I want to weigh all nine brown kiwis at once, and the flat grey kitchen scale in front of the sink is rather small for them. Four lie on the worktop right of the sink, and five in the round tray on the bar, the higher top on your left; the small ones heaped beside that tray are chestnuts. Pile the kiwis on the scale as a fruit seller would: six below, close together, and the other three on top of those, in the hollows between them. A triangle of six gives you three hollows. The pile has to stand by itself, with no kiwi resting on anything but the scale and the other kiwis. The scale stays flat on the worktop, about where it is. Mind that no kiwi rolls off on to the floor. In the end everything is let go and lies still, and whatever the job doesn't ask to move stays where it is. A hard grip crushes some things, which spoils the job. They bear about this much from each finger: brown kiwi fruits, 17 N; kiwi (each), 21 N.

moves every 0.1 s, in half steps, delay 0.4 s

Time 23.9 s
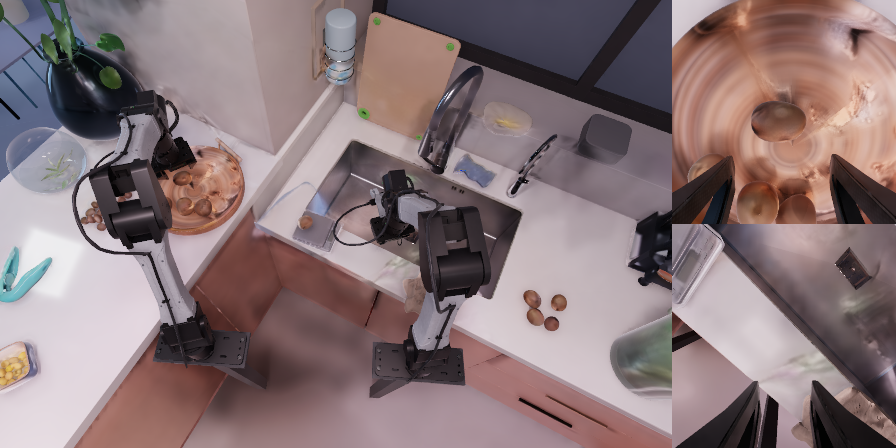C563 R539741368493598516595501532036 L400720404491598517587499550065

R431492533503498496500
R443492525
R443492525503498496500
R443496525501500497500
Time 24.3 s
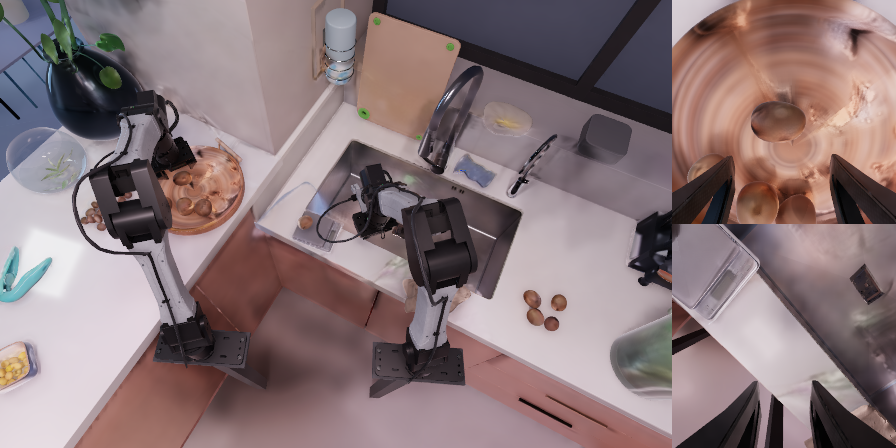C563 R528741372493598516593501537036 L400720404492598517587499550065

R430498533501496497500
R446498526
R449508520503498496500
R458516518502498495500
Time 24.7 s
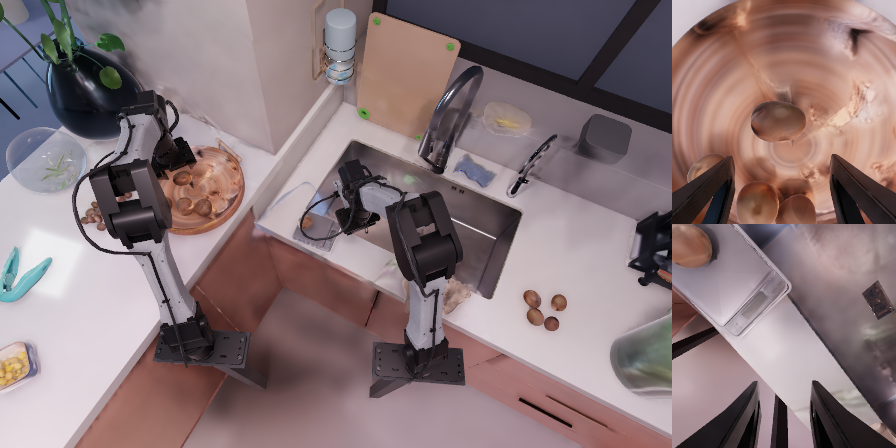C563 R517741375492598515591501542036 L400720404492598517587499550065

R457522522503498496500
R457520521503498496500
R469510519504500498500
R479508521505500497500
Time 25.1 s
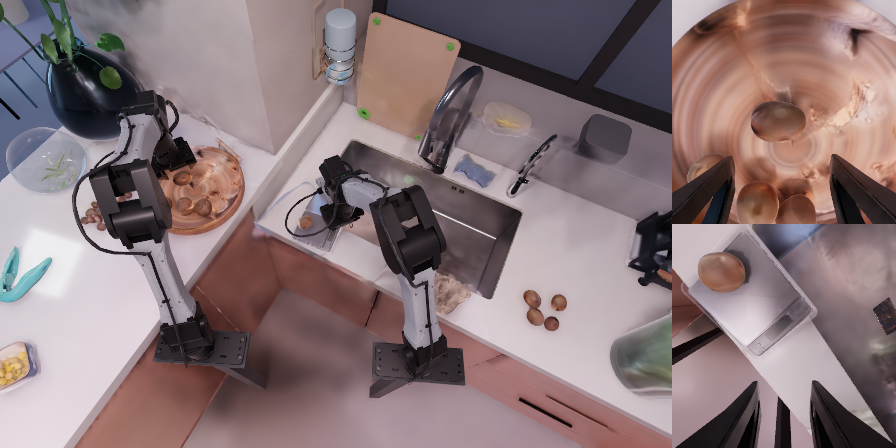C563 R507743379491598515589501546036 L400720404492598517587499550065

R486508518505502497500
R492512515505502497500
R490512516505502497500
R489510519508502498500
